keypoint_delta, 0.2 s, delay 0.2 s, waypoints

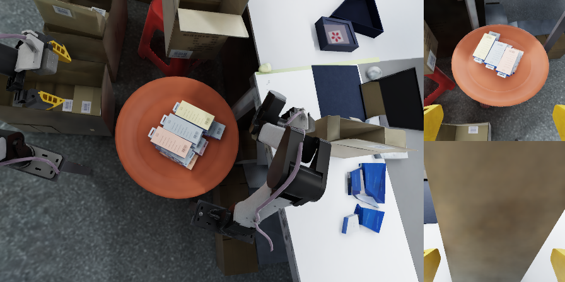R 484 732 170, 97 18 -15, -13 -14 -98, 93. L -215 595 239, 77 64 -3, -3 -1 -100, 93. Camera 810, 22 96 18, 98 -22 0

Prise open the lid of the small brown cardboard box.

R480473503499485516501519504 L501499500499501496499501505
